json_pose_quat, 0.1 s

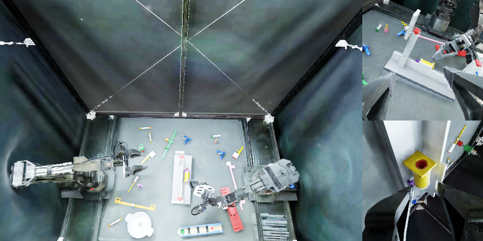R -2 -65 84, 54 61 -58, -3 70 71, 30. L 64 176 227, 18 -96 -23, -91 -25 33, 63. Camera -219 19 1244, 45 -2 -89, 1 -100 2
{"right": {"position": [-0.002, -0.065, 0.084], "rotation": [0.266, 0.095, 0.884, 0.372], "gripper": 0.030}, "left": {"position": [0.064, 0.176, 0.227], "rotation": [0.473, 0.681, -0.389, 0.402], "gripper": 0.063}}

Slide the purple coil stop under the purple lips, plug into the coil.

{"right": {"position": [-0.002, -0.069, 0.085], "rotation": [0.268, 0.095, 0.885, 0.369], "gripper": 0.029}, "left": {"rotation": [0.473, 0.680, -0.389, 0.403]}}
